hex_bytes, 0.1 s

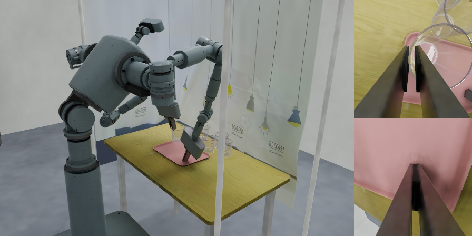R 47 849 1665, -26 90 35, 53 43 -73, 0. L -22 756 1901, 23 96 18, 77 -7 -63, 8. Camera 865, 0 34 94, 100 0 0

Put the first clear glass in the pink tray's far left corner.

800800800800800800FFF7C180585E800800800FFF
